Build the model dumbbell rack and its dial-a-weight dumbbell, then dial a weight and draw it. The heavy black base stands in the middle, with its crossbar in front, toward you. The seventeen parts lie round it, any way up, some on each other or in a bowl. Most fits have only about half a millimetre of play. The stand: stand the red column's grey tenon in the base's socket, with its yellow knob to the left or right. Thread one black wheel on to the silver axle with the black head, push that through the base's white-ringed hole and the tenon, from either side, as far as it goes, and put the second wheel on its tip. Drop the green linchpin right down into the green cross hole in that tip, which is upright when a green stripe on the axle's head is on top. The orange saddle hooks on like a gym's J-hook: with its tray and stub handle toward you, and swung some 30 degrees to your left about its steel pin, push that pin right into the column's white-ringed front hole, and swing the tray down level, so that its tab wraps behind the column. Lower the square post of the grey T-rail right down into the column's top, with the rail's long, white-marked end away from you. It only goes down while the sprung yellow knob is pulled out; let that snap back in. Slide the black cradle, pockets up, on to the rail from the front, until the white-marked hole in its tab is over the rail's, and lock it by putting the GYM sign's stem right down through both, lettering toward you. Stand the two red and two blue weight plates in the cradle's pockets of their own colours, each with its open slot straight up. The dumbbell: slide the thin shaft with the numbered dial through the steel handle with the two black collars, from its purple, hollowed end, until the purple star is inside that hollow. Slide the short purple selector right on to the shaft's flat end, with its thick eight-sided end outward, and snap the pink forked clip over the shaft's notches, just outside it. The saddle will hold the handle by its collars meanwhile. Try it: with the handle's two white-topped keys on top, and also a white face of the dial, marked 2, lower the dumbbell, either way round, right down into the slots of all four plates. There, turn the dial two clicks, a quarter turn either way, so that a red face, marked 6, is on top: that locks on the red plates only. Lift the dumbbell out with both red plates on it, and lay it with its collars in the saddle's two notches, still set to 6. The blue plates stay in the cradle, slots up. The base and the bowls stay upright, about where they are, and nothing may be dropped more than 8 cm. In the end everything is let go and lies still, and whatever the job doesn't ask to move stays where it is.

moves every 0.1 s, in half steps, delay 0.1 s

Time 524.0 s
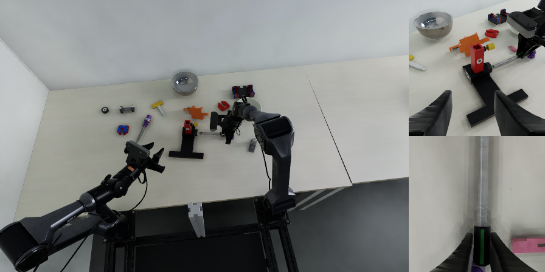C562 R517746385477597506509496600015 L451702346543544579586505450041

R483498496
R483498496
R485498495
R488498496
R493498499
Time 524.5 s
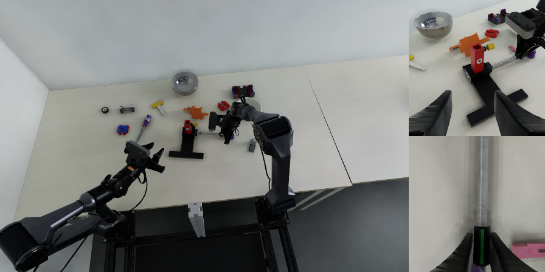C562 R516746385477597506509496600015 L451702346543544579586505450041

R496498500
hold
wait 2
R502498504501500502490
R503498507
R503498507
